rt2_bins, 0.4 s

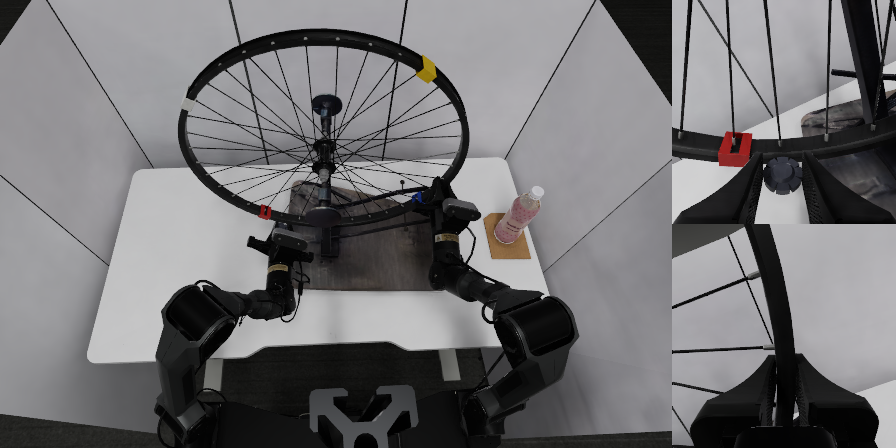R 450 -248 280, 99 -7 11, -3 -95 -32, 13. L 421 127 148, 97 0 -23, -10 -89 -44, 28. Camera -81 11 1035, 50 -2 -87, -4 -100 0

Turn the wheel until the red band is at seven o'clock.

0 128 128 128 128 128 128 234 128 126 129 127 129 129 255
